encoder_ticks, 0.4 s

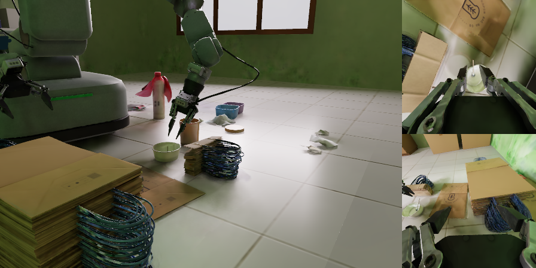R joints -115 73 27 122 13 -14 3, 294 -201 227, 79 14 -59, 15 -99 -3, 101. L joints 19 -44 47 -72 -34 40 47, 401 183 110, -13 -41 -90, -80 -50 34, 27. Camera 1167 -427 413, -69 66 -29, 69 72 0
743,2877,2353,3441,2193,1889,2077,101,2259,1547,2582,1226,1656,2507,2587,27

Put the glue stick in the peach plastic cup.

743,2877,2353,3441,2193,1889,2077,101,2216,1525,2645,1270,1649,2484,2620,27
